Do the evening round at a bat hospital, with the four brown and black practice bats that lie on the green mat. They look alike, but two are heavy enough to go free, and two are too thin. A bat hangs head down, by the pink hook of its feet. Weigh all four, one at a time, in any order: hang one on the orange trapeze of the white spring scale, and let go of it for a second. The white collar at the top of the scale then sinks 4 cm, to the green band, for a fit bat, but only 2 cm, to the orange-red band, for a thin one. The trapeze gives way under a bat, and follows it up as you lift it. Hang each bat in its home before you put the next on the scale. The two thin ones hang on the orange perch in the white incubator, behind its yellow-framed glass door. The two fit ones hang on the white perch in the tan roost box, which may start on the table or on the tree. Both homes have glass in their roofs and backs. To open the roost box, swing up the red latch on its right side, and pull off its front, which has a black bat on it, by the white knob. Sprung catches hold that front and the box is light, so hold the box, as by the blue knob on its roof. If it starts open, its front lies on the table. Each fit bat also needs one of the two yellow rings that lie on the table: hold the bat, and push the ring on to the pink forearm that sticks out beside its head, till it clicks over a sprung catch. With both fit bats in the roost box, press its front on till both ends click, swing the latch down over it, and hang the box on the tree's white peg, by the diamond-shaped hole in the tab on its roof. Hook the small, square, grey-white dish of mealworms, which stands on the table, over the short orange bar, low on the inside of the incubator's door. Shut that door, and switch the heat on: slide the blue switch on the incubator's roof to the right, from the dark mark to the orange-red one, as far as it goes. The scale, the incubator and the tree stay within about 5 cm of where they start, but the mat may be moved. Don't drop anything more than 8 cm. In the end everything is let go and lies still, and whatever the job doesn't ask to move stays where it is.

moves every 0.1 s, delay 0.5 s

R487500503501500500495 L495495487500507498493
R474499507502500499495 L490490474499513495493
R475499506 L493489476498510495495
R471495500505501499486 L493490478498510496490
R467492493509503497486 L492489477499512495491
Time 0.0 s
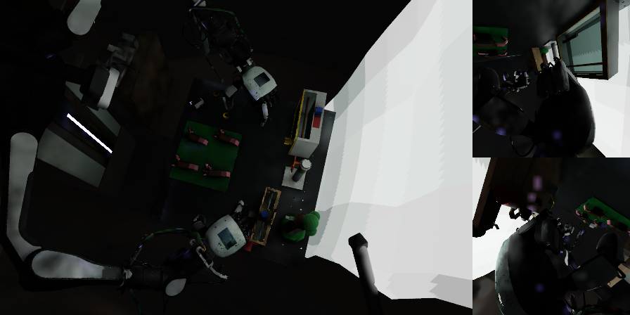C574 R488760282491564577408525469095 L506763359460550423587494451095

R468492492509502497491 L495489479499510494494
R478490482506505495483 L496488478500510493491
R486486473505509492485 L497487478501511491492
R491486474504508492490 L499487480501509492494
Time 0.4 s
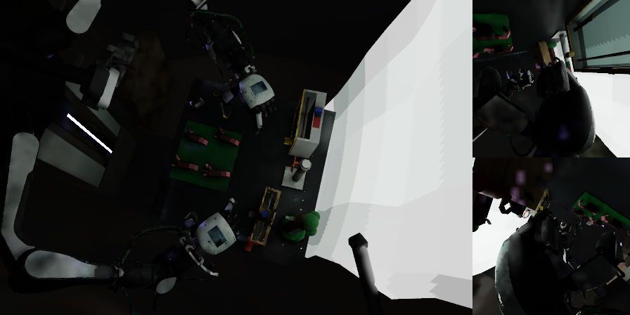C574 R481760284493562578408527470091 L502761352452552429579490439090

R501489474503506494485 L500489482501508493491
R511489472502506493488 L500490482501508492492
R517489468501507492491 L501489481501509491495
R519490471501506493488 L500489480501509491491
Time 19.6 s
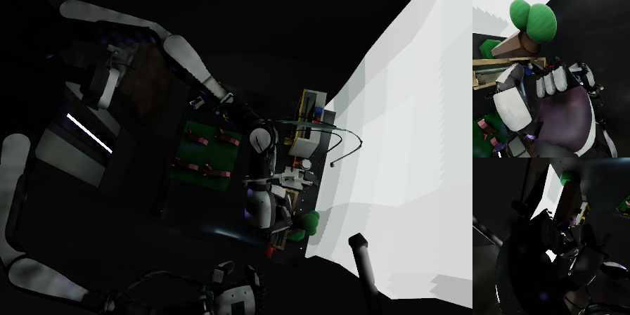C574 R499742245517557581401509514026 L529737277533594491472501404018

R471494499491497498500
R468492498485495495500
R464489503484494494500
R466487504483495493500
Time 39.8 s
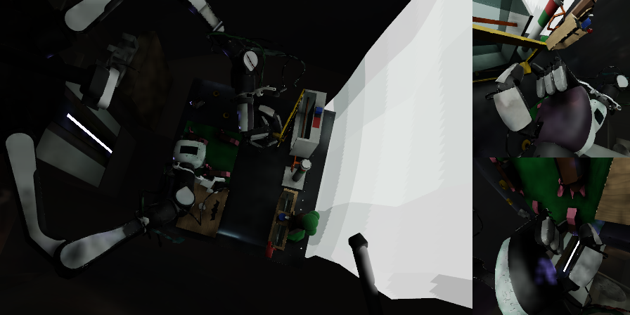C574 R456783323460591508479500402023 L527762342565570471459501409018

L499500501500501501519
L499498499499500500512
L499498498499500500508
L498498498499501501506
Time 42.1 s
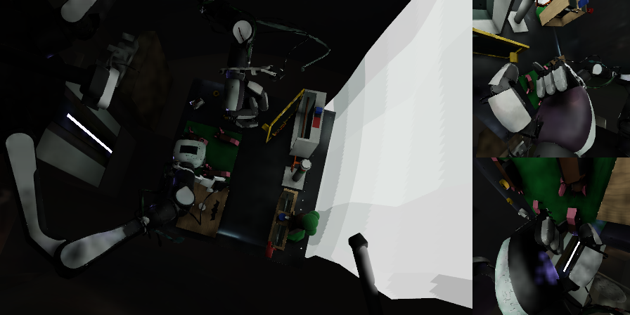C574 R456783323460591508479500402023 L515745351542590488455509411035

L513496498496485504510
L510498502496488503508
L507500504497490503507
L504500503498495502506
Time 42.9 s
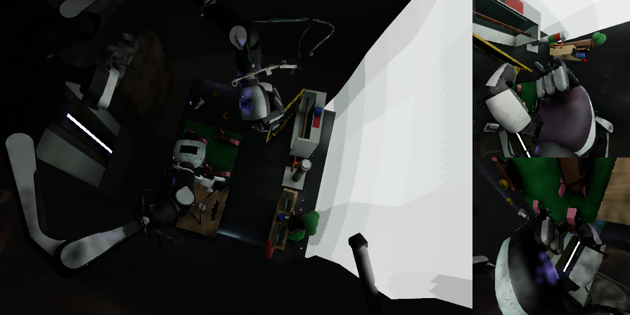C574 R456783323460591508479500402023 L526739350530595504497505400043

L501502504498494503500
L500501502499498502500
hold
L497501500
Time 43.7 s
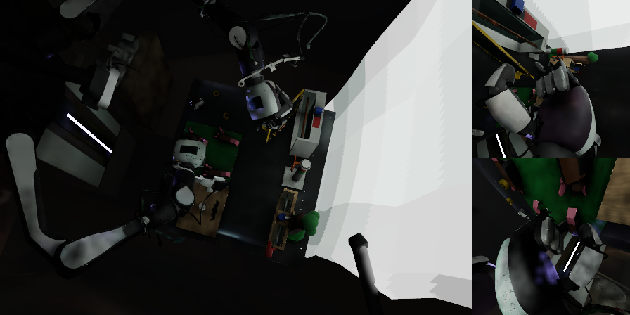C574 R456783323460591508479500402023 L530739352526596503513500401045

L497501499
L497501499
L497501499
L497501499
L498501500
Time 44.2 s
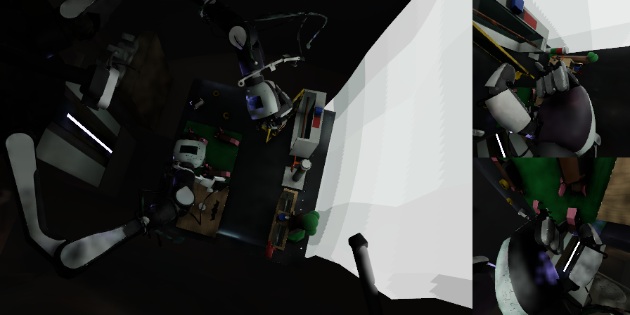C574 R456783323460591508479500402023 L530739352526596503513500401045

L498500500
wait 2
R500488500 L498508499
R500475500 L498515500
R513470503502499492490 L498521501
R525473505503499485490 L497522501
R532480506504500482490 L496519503
R535486507504500481490 L494515505
R521493504502501490490 L495508503
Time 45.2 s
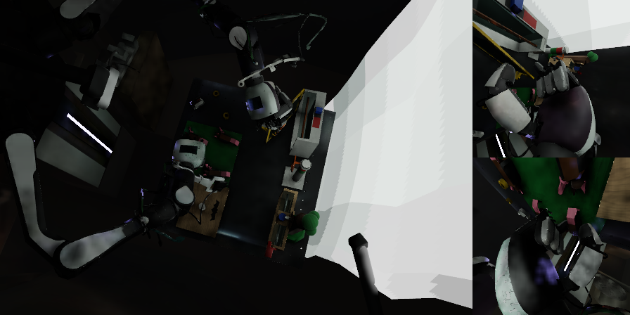C574 R455781323458591508479499402023 L530741352527596502513499401045

R521493503501501490490 L494505505
R529490505502501484490 L492505507
R522491504502501489490 L493505507
R522492502501502490490 L491504511502502500500
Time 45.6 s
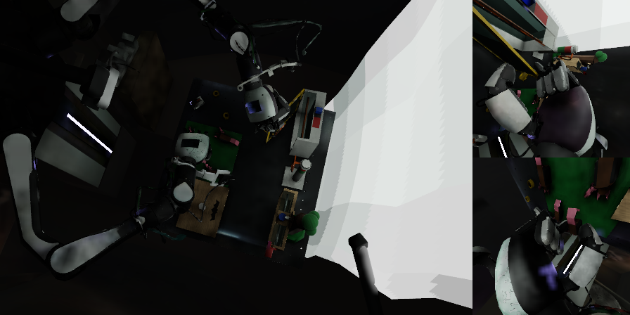C574 R465772326478597512482508402023 L529748353526596503513499401045

R530490503501501484490 L488503515501503500500
R522492503501502490490 L491504513
R521493502501502490490 L490503517501502502500
R529490502500501484490 L487503522502503501500
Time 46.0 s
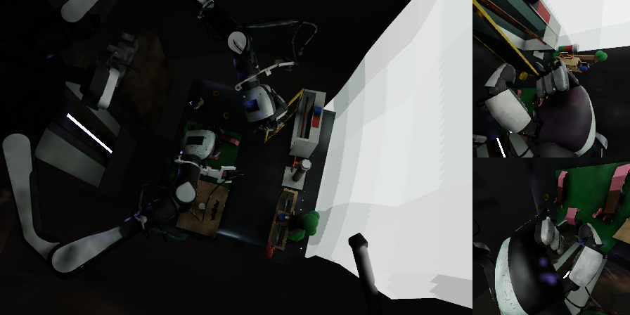C574 R474768327496599514483513402023 L527749354526596502514498401045

R533490501499503483490 L485503532502504501500
R534491500499504482490 L485503539501505501500
R521495501500502490490 L491502530
R518497499499503491490 L495502532501502501500
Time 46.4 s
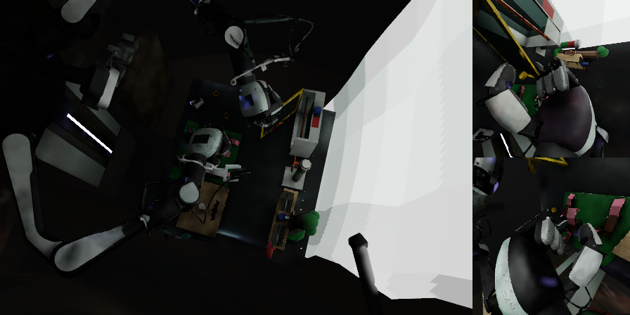C574 R483765328513598515484517403023 L524749358527596501511498401045

R526494497497503485490 L496500534500504500500
R518497498498503491490 L496501526
R518498497497503491490 L503500533501501501500
R524496495495503486490 L506499536500503500500
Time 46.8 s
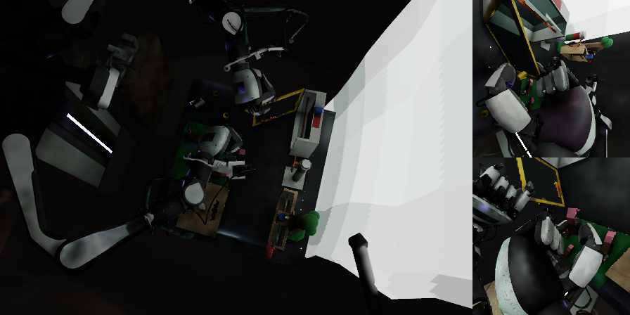C574 R496761328537592513486519403023 L519750368527596501504500400045

R517498497497503491490 L505500527
R517500496497504491490 L510501530501502501500
R522498495495503486490 L513500532501504500500
R515501497497503492490 L511500525
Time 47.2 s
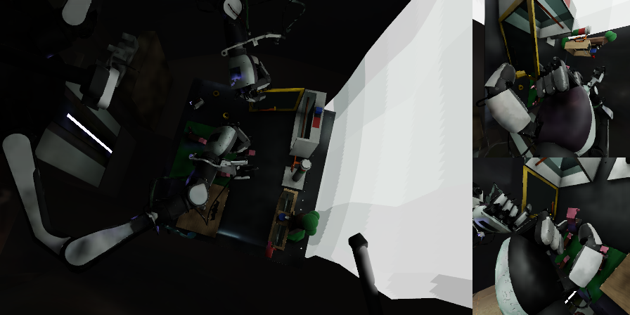C574 R504759326552585508485518403023 L518750377526596499498500400045

R516502496496503491490 L515500523500502501500
R521500494493504486490 L519500524500505501500
R522502492492505486490 L521500522500504500500
R521505492491505487490 L520501517500503500500
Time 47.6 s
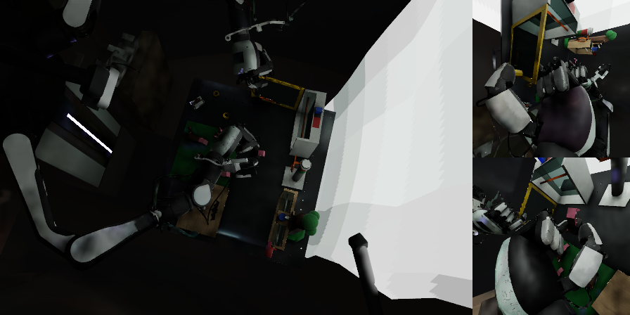C574 R512756324567574501485515402023 L520750388526596498493500400045

R519506492490505487490 L517501512
R517506492489506487490 L516501510500503500500
R509506497494504494490 L507495503
R502506502 L498489497500500499500
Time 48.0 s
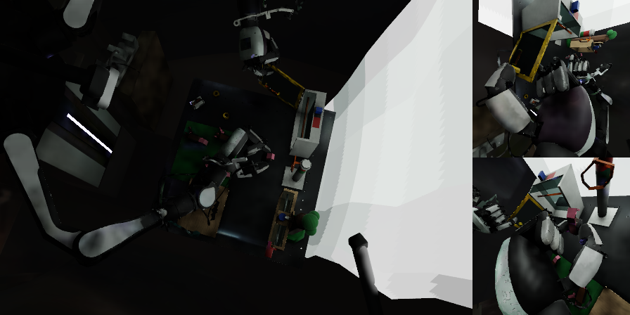C574 R520756321579561491482510402023 L525749397526597497488500401045

R500501503 L495480493498497497500
R501499501 L495476494497496495500
L496478496497496495500
L494484495497495497500
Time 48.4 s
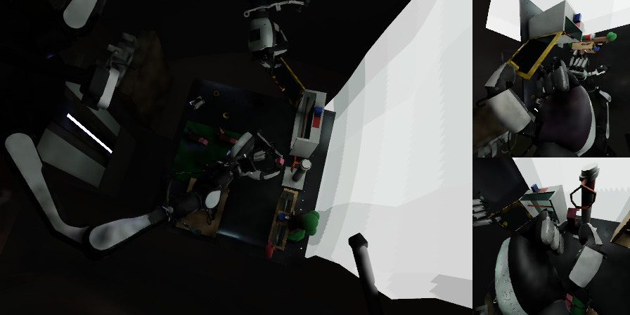C574 R527757316588542477475499403023 L531750403525597497485501401045

R501498501 L493489493498495498500
R500498501 L492492493499496499500
L493493494499496499500
L494493494498497499500
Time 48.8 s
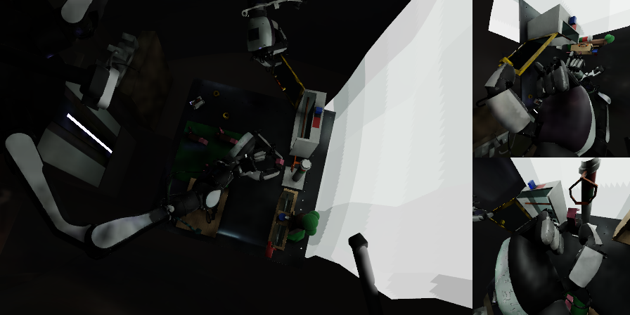C574 R527758317587543476474499403023 L530744401528596499489502401045

L494494494499497499500
L493494495499496499500
L494494495
L496497497
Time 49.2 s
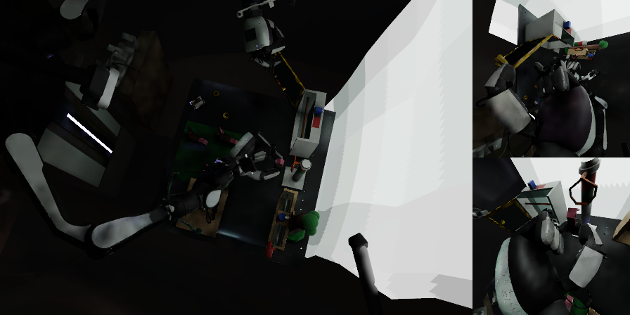C574 R527758317587543476474499403023 L528741400529596500496502400045

L499499499
hold
hold
hold
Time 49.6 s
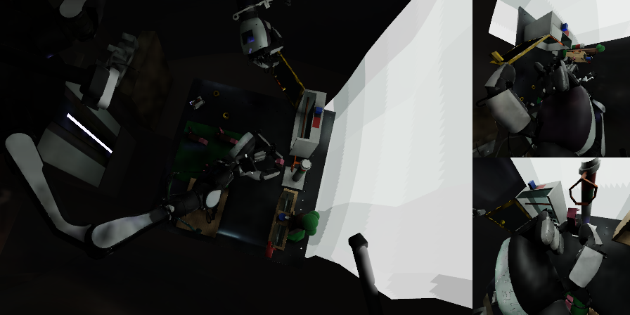C574 R527758317587543476474499403023 L526739398530595501502501400045

L499499499
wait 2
R507500499
R514501497
R518500495
R517500496
R515500498
R514501499
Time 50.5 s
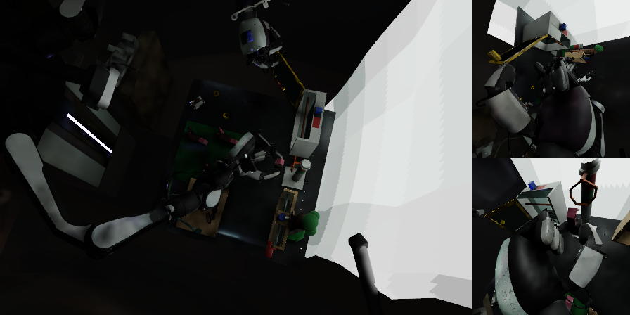C574 R527758317587543477474499403023 L526739398531595501502500400045

R509507500
R505512501
R501516502
R500517502
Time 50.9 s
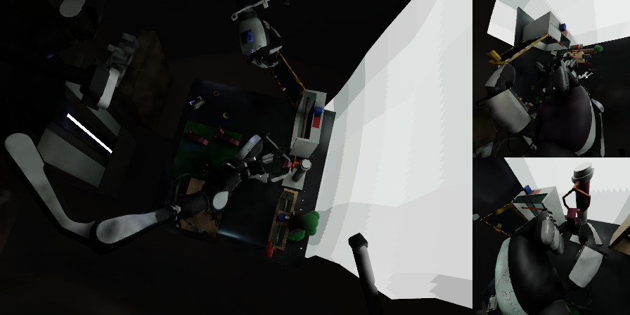C574 R533758315587543476474499403023 L526738398531595501502500400045

R500514501
R500509501
R500507501
R500508500
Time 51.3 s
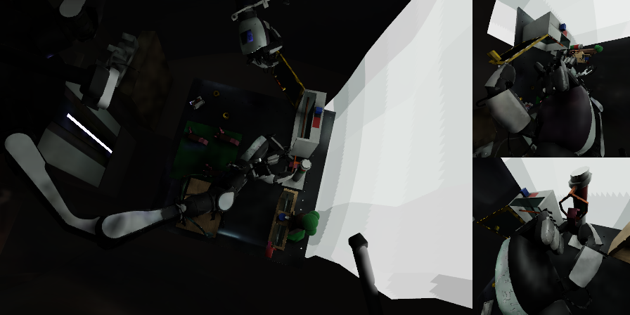C574 R536759314588542476474499403023 L526738398531595501502500400045

R500510500
R500510499
R500509499
R500506500500500500517
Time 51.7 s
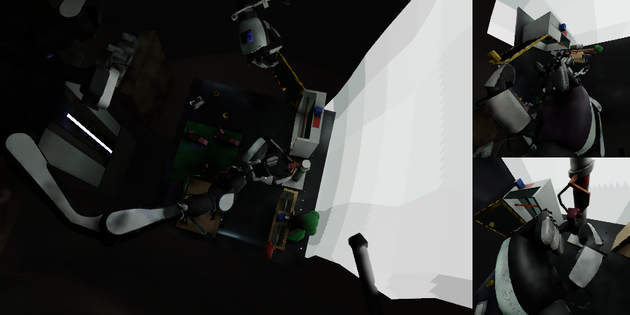C574 R536764315588542477475499403023 L526738398531595501502500400045

R500503499500500500517
R499503499500500500513
R499503499500500501508
R500503499500501501507
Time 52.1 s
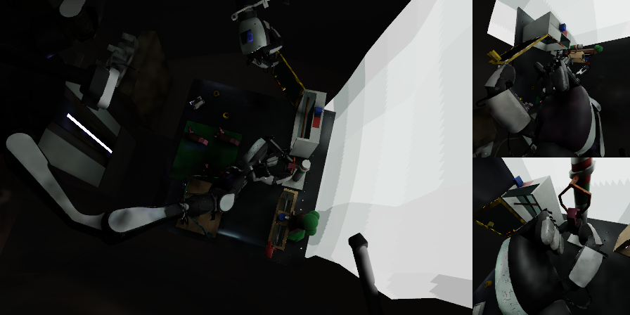C574 R536766315588542477475499403023 L526738398531595501502500400045

R500502499500501500506
R500502499500500501505
R499503499500500501505
R500502499499500500505
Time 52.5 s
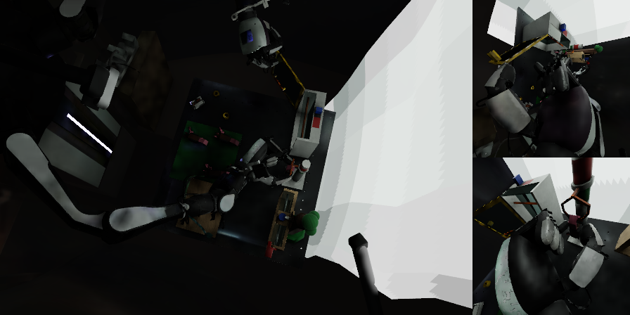C574 R536766315588541477475500403028 L526738398531595501502500400045

R500503499499501501505
R500503498500501501505
R499503499
R499502500
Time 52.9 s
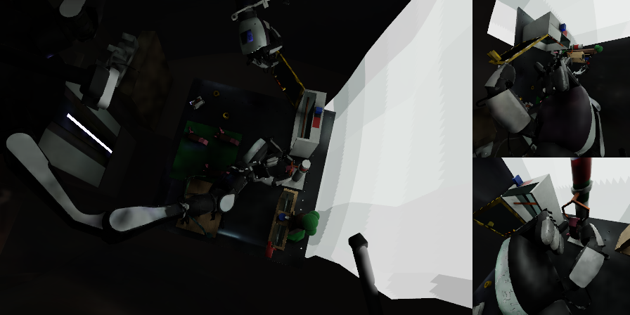C574 R536766315588542477475500403029 L526738398531595501502500400045

R499502499
R500502499
R500503499
R499503499
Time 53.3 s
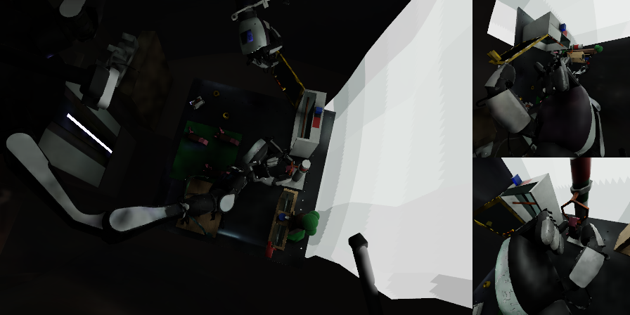C574 R537766315588542477475500403030 L526738398531595501502500400045

R499503500
R499502500
R499502499
R500502499
R500502499
R499503499
R499503499
R499503499
R500502499
R500502499
R499502499
R499502500
R499503500
R500503499
R500502499 L491501488498506501500
R499502499 L481503476495512501500
R499502500 L478505476496512502500
R499503499 L476507477495511503500
R500503499 L476505474492511502500
R500502499 L477507477493510504500
R499502499 L479507478490506503496
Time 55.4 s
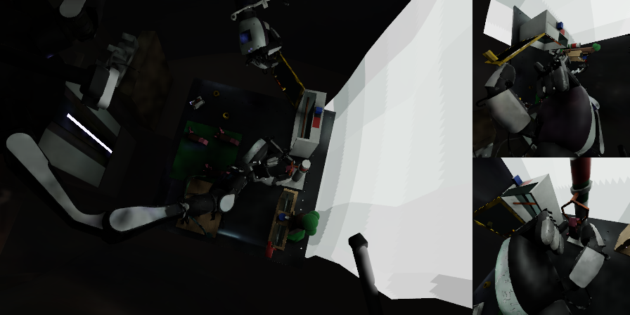C574 R537766315588541477475500403030 L524738395532595496498496400045

R499502500 L481503475485502502500
R499503499 L482508481486496504500
R499503499 L486509484486492504500
R500502499 L489509487488489506495
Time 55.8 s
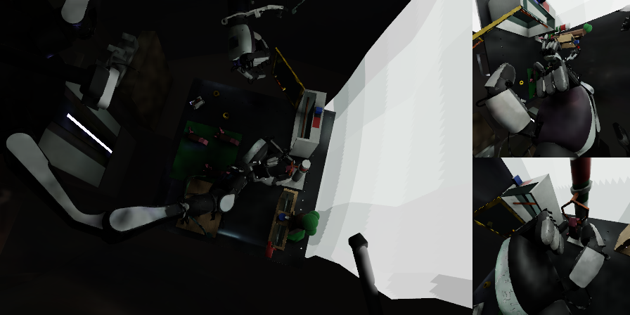C574 R537766315588541477475500403030 L516738385529594481483486403045

R500502499 L489509487490487507495
R500503499 L486509486492485508494
R499503499 L482511486493485511500
R499502499 L481516491497485512500
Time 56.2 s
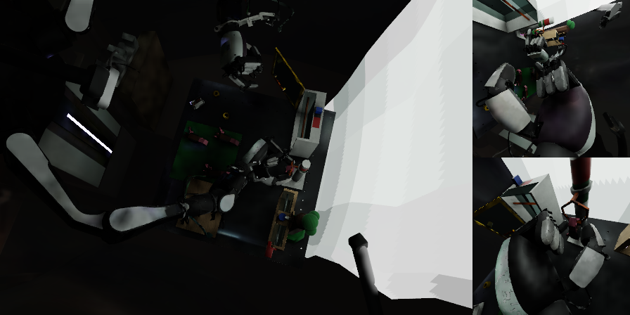C574 R537766315588541477475500403030 L512737376531587461484465408045

R499502499 L481520496500484512500
R499503499 L481526501502484512500
R499503499 L481529504504484513500
R500502499 L481532508506485513500
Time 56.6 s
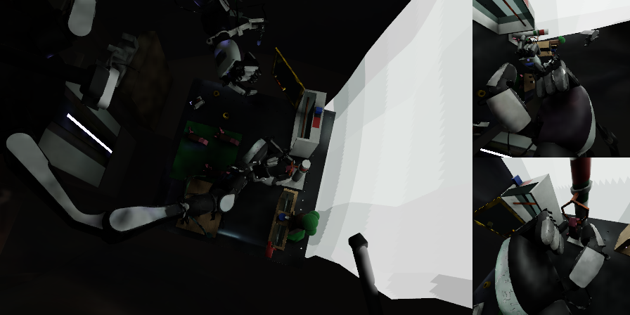C574 R537766315588541477475500403030 L509738371534582454505450414041

R500502499 L481533511507486513500
R500502499 L480534513508488513500
R499503499 L478533513509489512500
R499503499 L481525508507493509500
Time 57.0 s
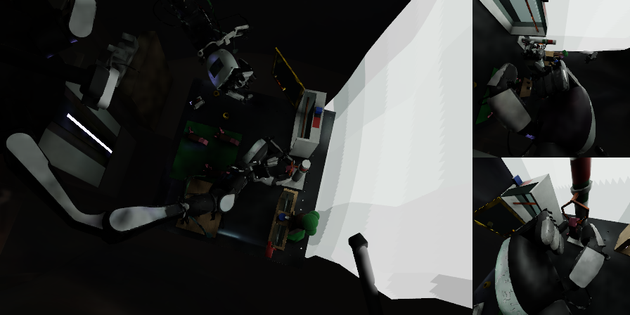C574 R537766315588541477475500403030 L504745371533586461532451419040

R499502499 L477524507506495510500
R499502500 L476524510507495511500
R500502499 L476523511507495511500
R500503499 L484514506505498506500
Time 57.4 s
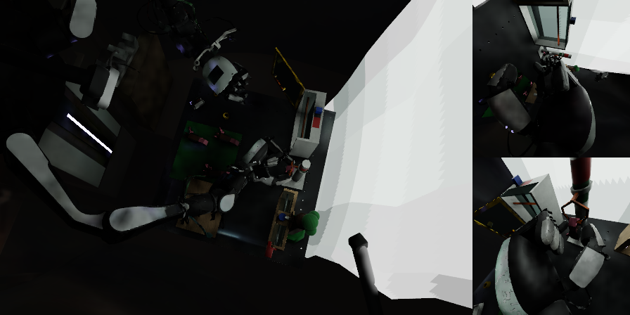C574 R537766315588541477475500403030 L499757377526594477555466424040

R499503499 L485511504504498505500
R499502499 L485511505504498506500
R499502499 L485511505503498506500
R500502499 L487510504503499505500
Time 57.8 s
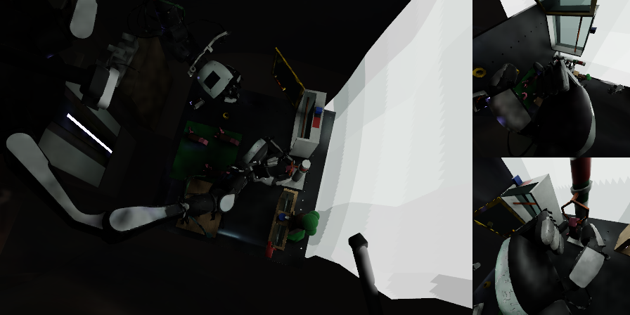C574 R537766315588541477475500403030 L492766381516598488565481427040

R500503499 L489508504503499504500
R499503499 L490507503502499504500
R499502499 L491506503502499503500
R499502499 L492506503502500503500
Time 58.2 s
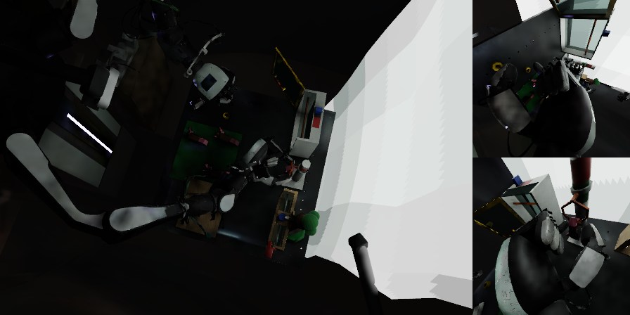C574 R537766315588541477475500403030 L487770383509599494569490428040

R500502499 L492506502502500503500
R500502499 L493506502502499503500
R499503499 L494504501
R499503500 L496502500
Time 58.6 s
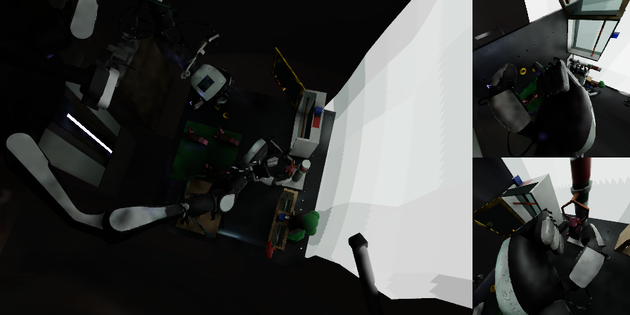C574 R537766315588541477475500403030 L484772384505600497570494429040

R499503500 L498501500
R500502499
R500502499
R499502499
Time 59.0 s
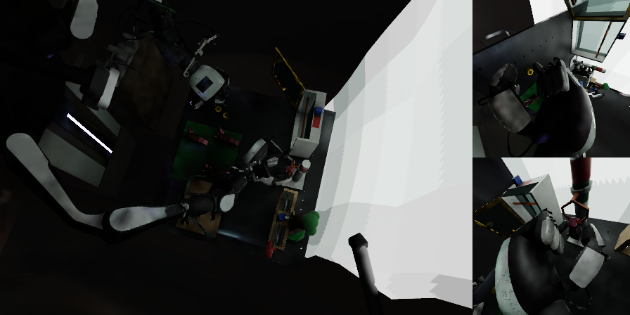C574 R537766315588541477475500403030 L482774386502600500571499429040

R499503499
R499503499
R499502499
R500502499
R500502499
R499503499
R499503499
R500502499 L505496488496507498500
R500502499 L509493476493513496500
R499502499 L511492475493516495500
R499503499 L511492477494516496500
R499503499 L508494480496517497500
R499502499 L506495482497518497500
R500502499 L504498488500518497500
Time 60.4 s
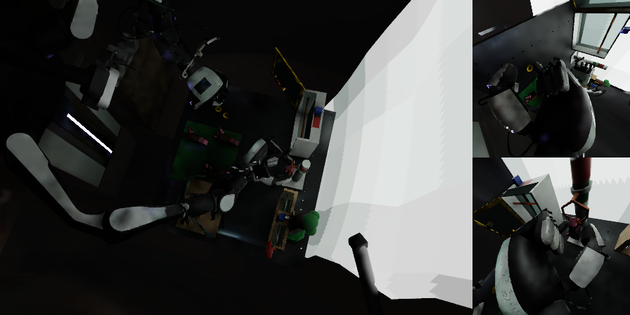C574 R537766315588541477475500403030 L481774382501600496566496425040

R500503499 L504500492502518497500
R499503499 L503503497504517498500
R499502499 L504505501506516498500
R499502499 L506506505506512498500
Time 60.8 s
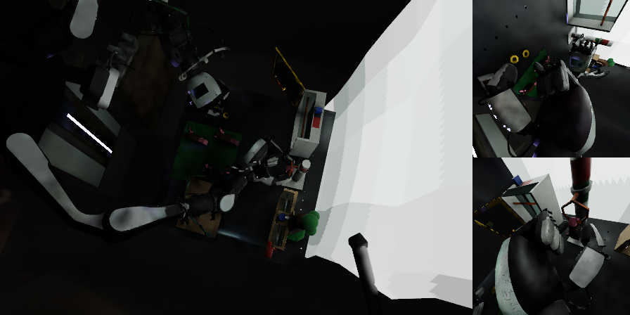C574 R537766315588541477475500403030 L482771372502599487545488412040

R500502499 L507504506505508498500
R500503499 L506504506504506498500
R499503499 L505503505504505498500
R499503499 L504504505504505499500
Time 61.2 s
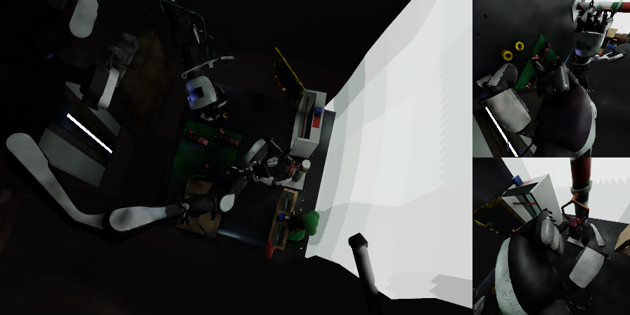C574 R537766315588541477475500403030 L481772369499600490521491403039

R499502499 L504502503502503499500
R500502499 L504500501
R500502500 L503499500
R499502499 L502499499
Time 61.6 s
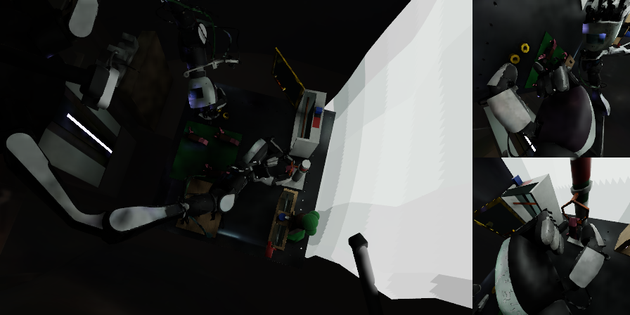C574 R537766315588541477475500403030 L481775371500600498509498400039

R499503499 L502499500
R499503499 L502499499
R500503499 L502499500
R500502499 L502499500
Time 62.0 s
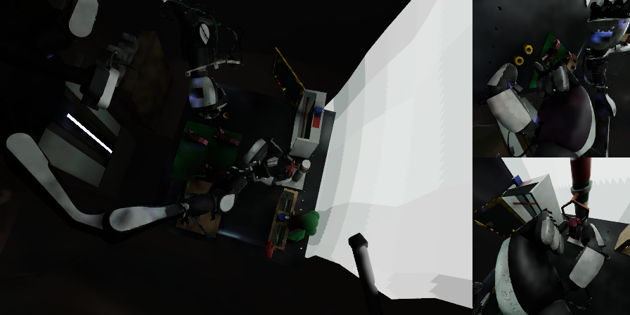C574 R537766315588541477475500403030 L482776373500600501506501400039

R499502499 L502499500
R499502499 L502499500
R499503499 L502499500
R500503499 L502499500
R500502499 L502499500
R499502499
R499503499
R499503499
R500502499
R499502499 L500507499
R499502500 L500516499
R499503499 L498519500500500501495
R500503499 L496517500501501502495
R500502499 L497513500501501501494
R499502499 L499511499
R499502499 L498510500500500501495
R499503499 L498510500
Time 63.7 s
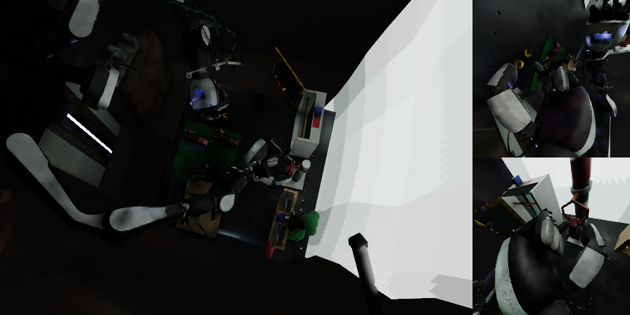C574 R537766315588541477475500403030 L483778372502600500506500400039

R500503499 L498507500500500501492
R500503499 L499504500500500500492
R499502499 L499502500500500500492
R499502500 L498502500500500501492
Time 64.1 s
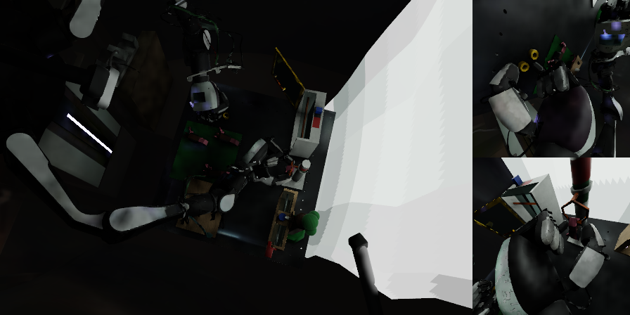C574 R537766315588541477475500403030 L483782372501600501505501400034

R499502499 L498502501500500501492
R500502499 L499501501500500500492
R500503499 L499501501500500500492
R499503499 L499501501500500500493
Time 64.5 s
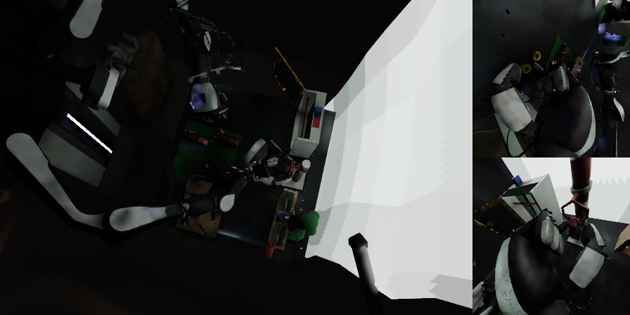C574 R537766315588541477475500403030 L483784372501600501505501400025

R499502499 L499501501501500500495
R499502499 L499501501501500500506
R500502499 L499497500
R500503499 L499494500
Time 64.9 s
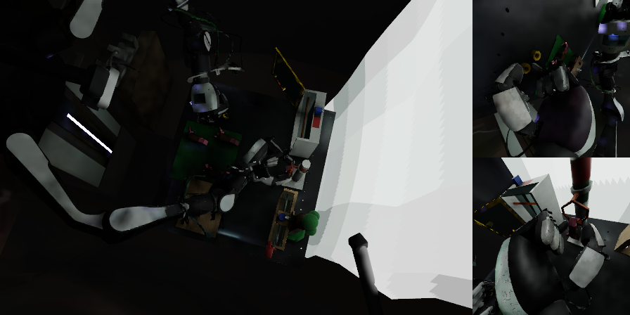C574 R537766315588541477475500403030 L483785372501600500505500400020

R499503499 L499491500
R499502499 L500489500
R499502499 L500493500
R500502499 L500497501
